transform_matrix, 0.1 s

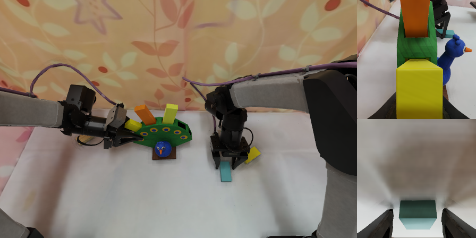R 219 -144 17, -50 2 -87, -4 -100 0, 46. L 300 118 84, -2 -94 -33, -100 -1 10, 27. Camera 53 3 574, 52 -1 -86, -1 -100 0
right matrix: 0.866 -0.036 -0.499 0.219 -0.029 -0.999 0.021 -0.144 -0.499 -0.004 -0.867 0.017; gripper: 0.046
left matrix: 0.096 -0.995 -0.022 0.300 -0.327 -0.010 -0.945 0.118 0.940 0.098 -0.326 0.084; gripper: 0.027

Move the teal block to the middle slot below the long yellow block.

right matrix: 0.867 -0.036 -0.498 0.219 -0.029 -0.999 0.022 -0.144 -0.498 -0.005 -0.867 0.017; gripper: 0.042
left matrix: 0.098 -0.995 -0.023 0.300 -0.327 -0.011 -0.945 0.118 0.940 0.100 -0.326 0.084; gripper: 0.000
